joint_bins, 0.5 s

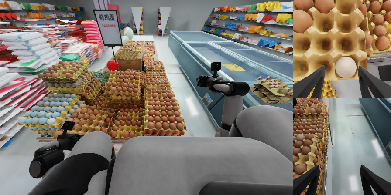R joints 7 21 27 -145 36 71 6, 546 -319 420, 91 -7 -41, -8 -100 0, 59. L joints 45 4 69 -141 -15 39 -85, 239 466 203, 62 -7 -78, -10 -99 1, 49. Torso joints 700. Base. Camera 62 62 738, 70 0 -72, 1 -100 1

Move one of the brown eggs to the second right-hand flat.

128 128 128 128 128 128 128 169 101 182 118 158 123 163 130 135 128 128 128 128
